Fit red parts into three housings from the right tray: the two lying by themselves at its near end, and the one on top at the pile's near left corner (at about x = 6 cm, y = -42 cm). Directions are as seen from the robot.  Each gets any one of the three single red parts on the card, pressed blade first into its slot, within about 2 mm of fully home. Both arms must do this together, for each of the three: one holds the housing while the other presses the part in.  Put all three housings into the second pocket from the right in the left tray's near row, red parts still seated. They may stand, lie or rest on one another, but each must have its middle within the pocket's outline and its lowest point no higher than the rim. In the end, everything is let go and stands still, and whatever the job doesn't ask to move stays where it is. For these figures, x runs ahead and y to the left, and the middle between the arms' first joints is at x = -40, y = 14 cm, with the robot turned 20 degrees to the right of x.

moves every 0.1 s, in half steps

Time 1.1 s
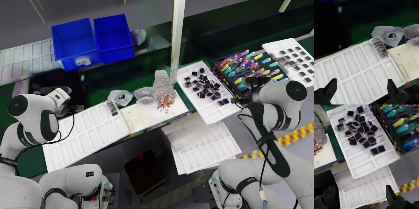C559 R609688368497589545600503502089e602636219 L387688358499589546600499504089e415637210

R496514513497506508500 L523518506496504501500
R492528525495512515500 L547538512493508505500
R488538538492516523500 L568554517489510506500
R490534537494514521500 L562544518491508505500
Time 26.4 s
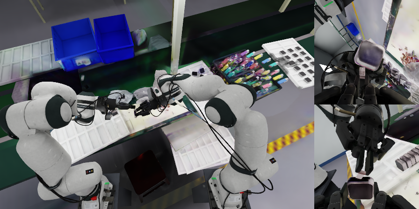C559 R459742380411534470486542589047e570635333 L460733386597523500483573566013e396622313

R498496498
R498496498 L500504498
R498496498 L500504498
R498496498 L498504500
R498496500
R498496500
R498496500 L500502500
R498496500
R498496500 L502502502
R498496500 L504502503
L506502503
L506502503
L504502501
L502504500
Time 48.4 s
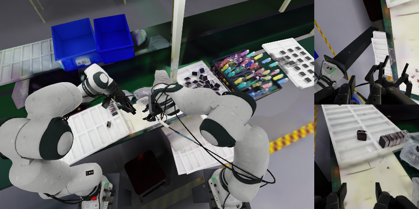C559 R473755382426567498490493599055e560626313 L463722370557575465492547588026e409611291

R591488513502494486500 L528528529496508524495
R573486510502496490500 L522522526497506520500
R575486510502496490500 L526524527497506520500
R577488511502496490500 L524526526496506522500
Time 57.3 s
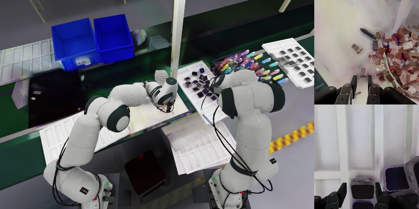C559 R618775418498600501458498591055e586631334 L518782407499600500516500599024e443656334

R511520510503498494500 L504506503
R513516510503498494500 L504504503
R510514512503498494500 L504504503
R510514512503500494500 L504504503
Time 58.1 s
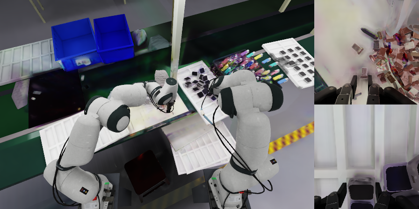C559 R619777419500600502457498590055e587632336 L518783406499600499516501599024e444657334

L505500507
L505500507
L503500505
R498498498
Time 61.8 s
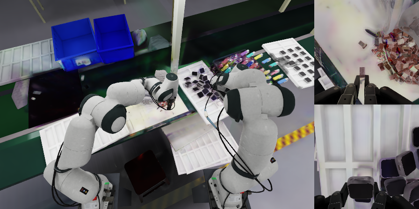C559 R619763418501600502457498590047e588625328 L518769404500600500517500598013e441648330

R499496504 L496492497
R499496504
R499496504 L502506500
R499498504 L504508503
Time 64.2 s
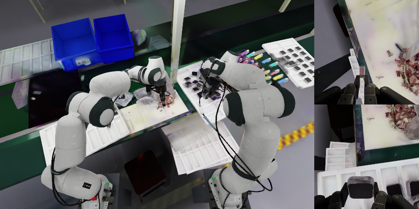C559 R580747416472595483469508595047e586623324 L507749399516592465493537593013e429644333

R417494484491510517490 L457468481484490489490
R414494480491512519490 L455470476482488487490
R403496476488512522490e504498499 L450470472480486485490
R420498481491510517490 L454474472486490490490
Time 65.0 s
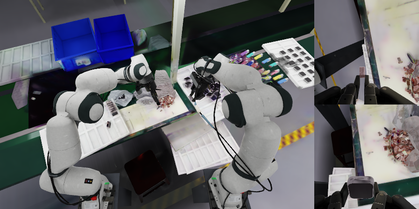C559 R556745410456587475475515596047e584623324 L498744397537581454486554583013e418640333

R425500476491512519490 L448480471488488486490
R421502473489514518490 L450478470488488484490
R410502469487514520490 L448478469489484482490
R429504476489512516490 L454482472492488487490
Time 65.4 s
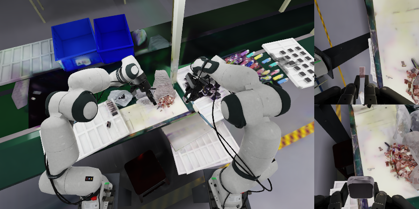C559 R544744406448581473477518596047e583623324 L492742396548574452484561578013e413637332

R425506476489512516490 L452482472494488485490
R421508475489514518490 L452480470495486483490
R411508471487514520490 L450480470493482481490
R429512476490512514490 L456484472496486485490
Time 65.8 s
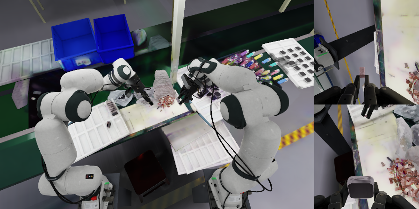C559 R534743403441576471480521596047e582623324 L488740395557567453484566574013e408635330

R427512478488512514490 L454486474498484486490
R421512477487514516490 L456484474499482484490
R409512475487514518490 L454484474499480482490
R429516478490512514490 L460488475500484486490
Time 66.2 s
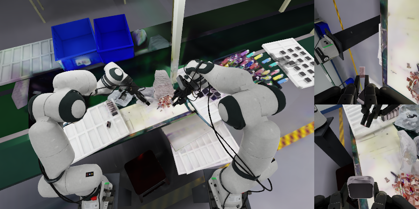C559 R521742399434568469482525595047e581624324 L482737393569558457485571569013e403632328

R427516478488512514490 L457490477502482486490
R423516477487514516490 L457488477503480484490
R413514476485514518490 L456486474503478482490
R430516480488512514490 L459490477504482488490
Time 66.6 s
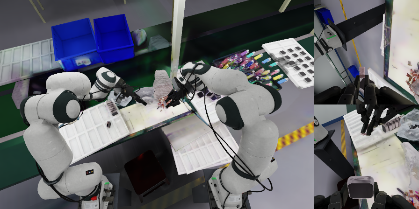C559 R509741395427561468483529594047e579625325 L477736393579549463485573566013e399630325

R428518480488512514490 L458492475504482488490
R424516479488514514490 L460490475504480487490
R415514476485516518490 L458486475505476483490
R430516480488512512490e491514517 L461490475506482487490
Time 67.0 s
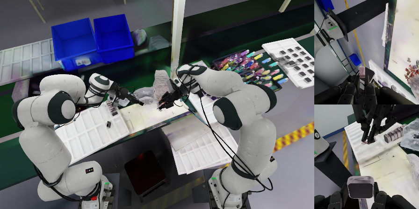C559 R497741391421552468484534593047e576626326 L472734392587542472485575565013e396627322

R430518480488512512490e491516519 L460490475506480487490
R426518482488514514490 L460486473506480487490
R417518486485518516490 L458484473507476485490
R436524494488516512490 L464486472506482489490
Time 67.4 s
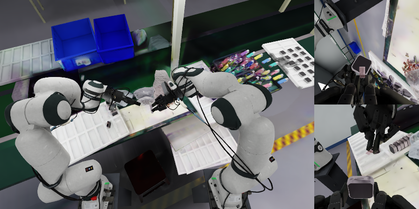C559 R485739386416543467484539591047e574628327 L467733391592534483484575564013e393625318

R434526493490514509490 L462484471508482487490
R428526494493514507490 L462482471508480487490
R420524495495514507490 L460482473509476485490
R430526497495512505490 L464486472508480489490
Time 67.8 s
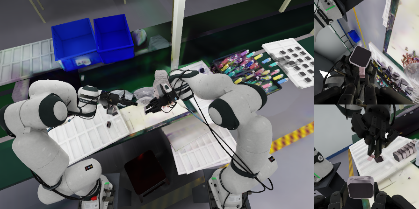C559 R475738382413536467484542589047e572630328 L463732391596527494483575564013e391624315

R436528498498510502490 L472490473505488493490
R445530501500510500490 L484492477504494499490
R451528504500510498490 L489492480
R455528505501508496490 L493492483
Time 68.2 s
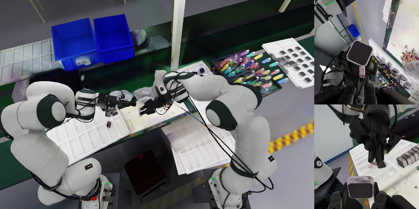C559 R467738380412534468484543589047e570631328 L461731389597524498483575564013e391623314

R463530506501508496490 L493492483
R468530509501508496490 L492494485
R474530510501508496490 L494496489
R476530512501510494490 L497500493
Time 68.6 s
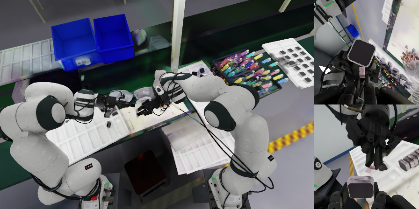C559 R463738379412534467484542589047e568631328 L460730387597525498482574565013e392621312

R476530510501510494490
R474530510499510494490 L504502501
R480530509499508496490 L504504503
R486532512499508496490 L504504503
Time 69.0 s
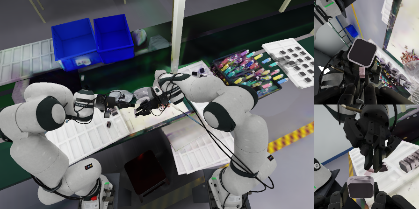C559 R460738378412535468484542589047e567632328 L459730387597526499481573565013e392621311

R490530514499508496490 L506502503
R490528514499508496490 L506502503
R491528515499508496490 L506502503
R491528515501508496490 L504502503
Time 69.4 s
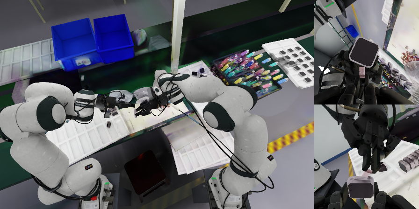C559 R460739378412535469485543589047e567632328 L460730387597526498482573565013e392621311

R492526511501508496490 L501502504
R495520507 L497502506
R499510504 L495502507
L495502507
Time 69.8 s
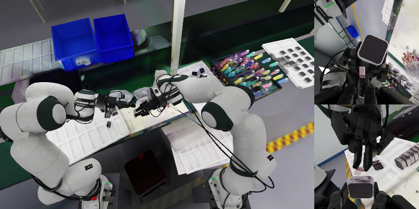C559 R459742379412536471488543589047e566633329 L461730387597526498482573566013e393621311

R502496500 L495502505
R502496500 L497502504
R502496498
R504496499
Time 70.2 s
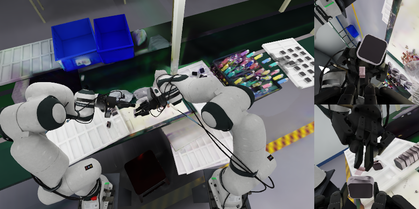C559 R459742380411537471489543590047e566634329 L460730387597525498482573565013e392621312

R504498499
R504498499
R504498499
R504498499
R504498499
R504498499
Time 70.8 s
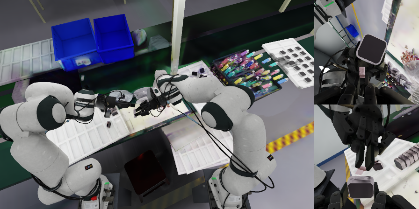C559 R459742380411537471488543590047e566633329 L460730388597525499482573565013e392621312

R504498499
R504498499 L498502498502500498490
R504498499 L497506495503498496490
R504498499 L499508496
R503498496 L501510494
R503498496 L503510492
R503498496 L503510492
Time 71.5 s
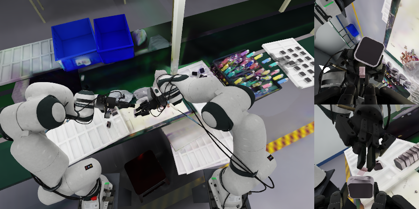C559 R459742380411537471489542590047e566633329 L460731387597524499482574565013e391622312

L503508492
L503508492
L503510492
L501510492
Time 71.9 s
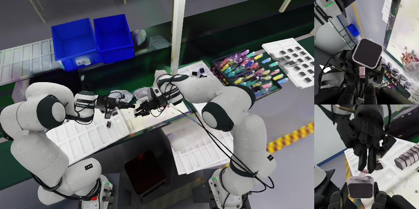C559 R459742380411537471489543590047e566633328 L460732387597524498483574565013e391622313

L501508492
L501506494
L501506494
L501506496
L501506496
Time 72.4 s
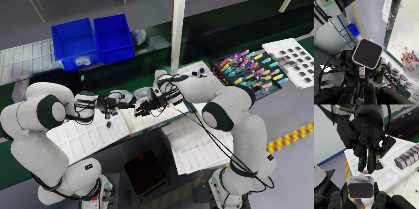C559 R459742379412537471489543590047e566633328 L460733387597524499483573566013e391622313

L501506496
L501506496
L501506496
L501504496
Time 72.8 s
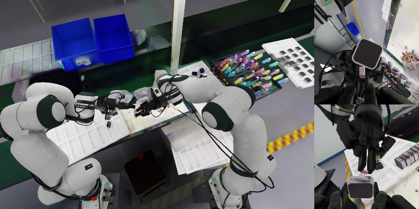C559 R460742379412537471489543590047e566633328 L460733387597523500483573566013e391622313

R498498502 L501504496
R498498502 L501504496
R497498504 L501504496
R497498504 L501504496
R497498504 L501504496
R497498504 L501504496
R497498504 L501504496
R497498504 L500504498
R497498504 L498502500
R497498504 L496498501
R497498504 L496498499
R497498504 L496496497
R497498504 L496498497
R498498502 L499500496
L499500496
L501502496
L505502497
L507502497
L507500497
L509500497
L507500497
L505502497
L505504497
L503506494
L503506494
L503506494
L503504494
L503504494
L503504494
L503504494
L503504494
L503504494
L503504494
L503504494
L503504494
L503504494
L503504494
L500500498
L496496501
L497488504
L499482504
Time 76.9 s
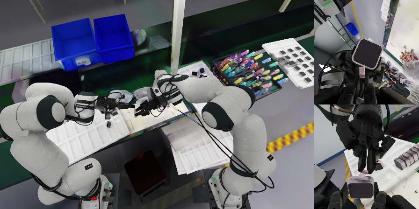C559 R459742380411537471488542590047e566633329 L459732387597524500482572567013e391622313

L499484504
L500486502
R503504496 L502490500
R503506494 L502490500
R503506494 L502490500
R503506494 L502490500
R503506494 L502490500
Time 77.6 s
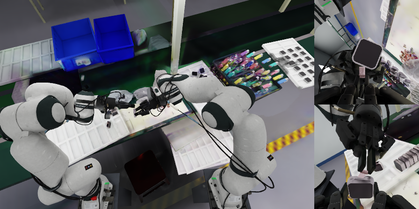C559 R459741380411536472488542590047e566633329 L459732387597524501482572567013e391621312

R503506494 L502490500
R503506494 L502490500
R505508495 L502492500
R505508495 L502492500
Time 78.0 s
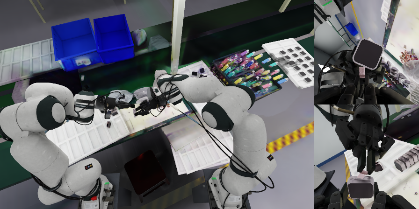C559 R459741380411536472488542590047e566633329 L460732387597525500481573566013e391621312

R505508495 L500492500
R505508497 L500492502
R505508497 L497492506
R505508497 L497492508
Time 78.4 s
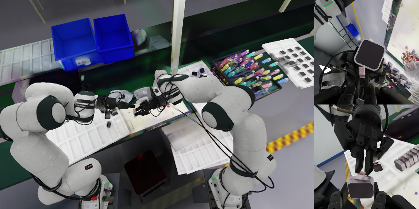C559 R459741380411536472489543590047e566633329 L460731387597524499482573566013e392621312

R505506497 L495494507
R503506496 L495496505
R502504498 L495498503
L496500501
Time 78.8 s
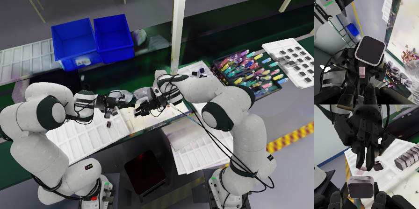C559 R459742380411536471489543590047e566633329 L460730387597524499483573566013e392621312

hold
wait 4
L503504496500498498490
L505506495499498496490
L505508493
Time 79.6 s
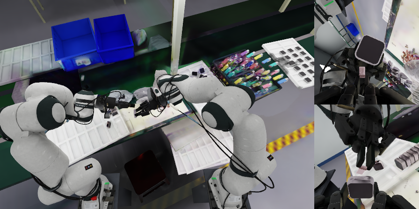C559 R459742379411536471488543590047e566633329 L460730387597524499483573566013e392621312

L505510495
L505512497
L504512499
L504514499
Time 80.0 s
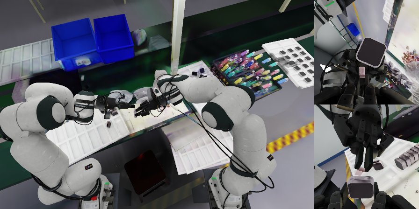C559 R459742379411536471488543590047e566633329 L460731386597523499483574565013e392621312

L504516499
L502514498
L502514500
L502512502
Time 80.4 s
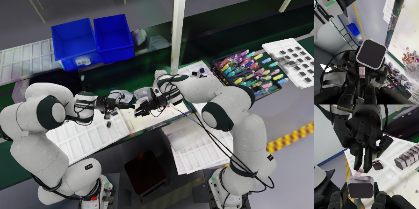C559 R459742380411537471489543590047e566633329 L460732386597523499483574565013e391622312

L504510503
L504510503
L504510503
L504510503
L504508503
L502506502
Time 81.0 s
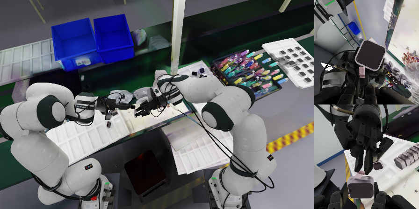C559 R459742380412537471489543590047e566633329 L460732386598522500484574565013e391622313

L500504502
hold
R498496500
hold
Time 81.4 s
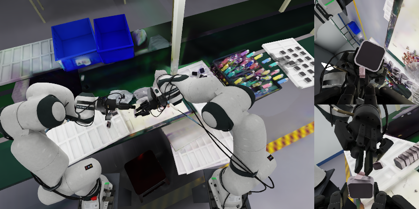C559 R459742380412537472489542590047e566633329 L460733386598521500484574565013e391623313

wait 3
L500498502
L500496502
L499498506
L498500510
L498502512
L498502512
L500504510502498498490
L501504508505498497490
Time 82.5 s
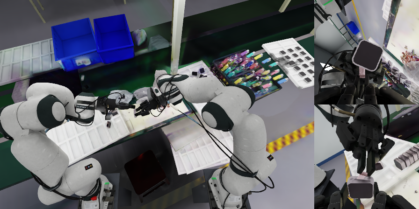C559 R459742380411537471488542590047e566633329 L460733387598522501483573566013e391623314

L501504504509500495490
L500504500515500494490
L501504496524500492490
L499502492528498488490
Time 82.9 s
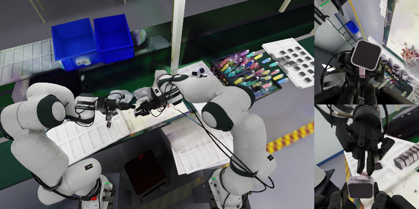C559 R459742380412537471489542590047e566633329 L460733387598520502484568572013e390623314

R499498496 L499502492522498489490
R499498496 L499502494513500492490
R498496498 L499504496505500495490
R498496498
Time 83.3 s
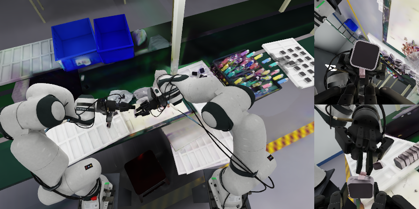C559 R459742380412537471489543590047e566633329 L460733386598518504485563576013e390623314

R498496498
R498496498
R498496498
hold
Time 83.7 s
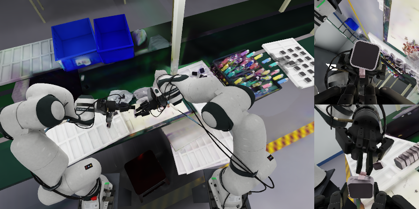C559 R459742380412537471489543590047e566633329 L460733386599516504486563576013e389623314

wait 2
R500496502
R500496502
R500496502
R500496502 L500500500508500499490
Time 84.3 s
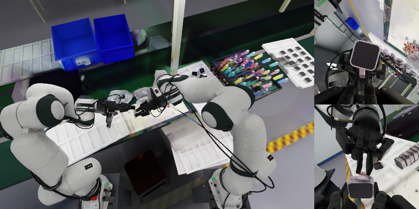C559 R459742379412537471489543590047e566633329 L460733386599516504487563577013e389624315

R500496502 L498500498517500495490
R500496502 L499498496524498492490
R500496502 L497498493528496490490
R500496502 L496500489534494487490
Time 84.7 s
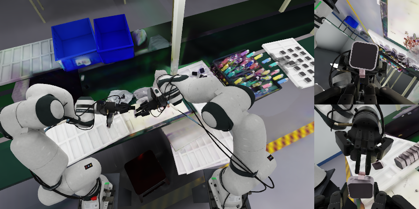C559 R459742380412537471489543590047e566633329 L460733385599512506488554583013e387625316

R500496502 L496500487541492484490
R500496502 L496504489530492489490
L499506492519494493490
L501506494509498495490
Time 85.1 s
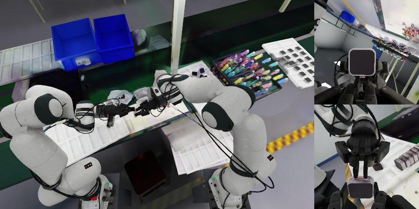C559 R459741380411536471488542590047e566633329 L459734383599505510488542590013e385626317

L502506498
L502508498
L503512496
L502510498
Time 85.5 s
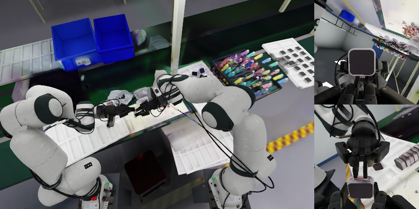C559 R459742380411536471488543590047e566633329 L459734383599504511489541591013e384627318

L500510498
L500508500
L500508500
L500508500
L500508500
L500508500
L500508500
L500508500
L500508500
L500508500
L500508500
L500508500
L500504500
L502502500
L502502500500500502517
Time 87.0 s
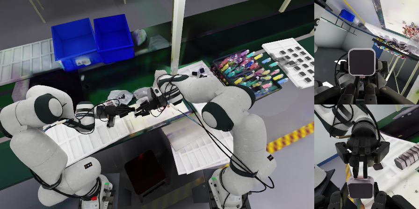C559 R459742380411536471489543590047e566633329 L459734383599504511488541591013e384627318

L500502500500500502517
L500502498500500502517
R500504500 L503502494500502502510
R504508503 L506502489
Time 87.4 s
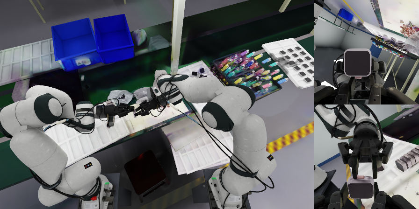C559 R459741379411536471488542590047e566633328 L459734384599504512487540591030e384627318

R504508503 L508502489
R504508503 L508502489
R504508503 L508502489
R504508503 L508502489
R504508503 L506502489
R504508503 L506502491
R477516494508504499490 L497478495499504506500
R450526484516508501490 L488454500499504508500
